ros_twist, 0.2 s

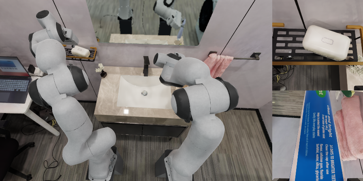R 542 -310 315, 13 -89 -45, 99 14 1, 58. L 643 548 387, 23 0 -97, 0 -100 0, 78. Camera -148 15 1136, 52 4 -85, 6 -100 -1

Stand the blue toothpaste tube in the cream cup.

right_twist: {linear: {x: 0.000, y: 0.000, z: 0.000}, angular: {x: 0.00, y: 0.00, z: 0.00}}
right_gripper: {position: 0.052}
left_twist: {linear: {x: 0.000, y: 0.000, z: 0.000}, angular: {x: 0.00, y: 0.00, z: 0.00}}
left_gripper: {position: 0.078}
